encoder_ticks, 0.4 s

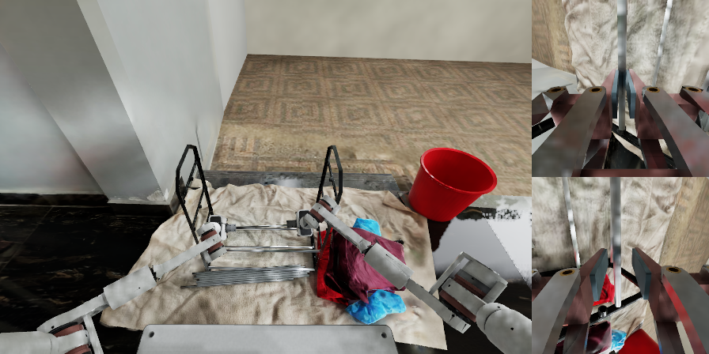R joints 139 -86 -144 -57 16 65 -48, 693 -127 180, 54 -2 -84, 84 6 54, 28. L joints -105 -87 144 -77 14 64 28, 675 162 179, 56 -2 -83, -83 -4 -56, 8. Torso joints 84. Base. Camera 113 1 1029, 71 0 -71, 0 -100 0
3629,1065,410,1405,2230,2786,1505,28,850,1055,3691,1170,2213,2771,2366,8,84,0,0,2048

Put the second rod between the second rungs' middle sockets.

3626,1055,426,1426,2219,2772,1491,28,850,1055,3691,1170,2213,2771,2366,0,84,0,0,2048
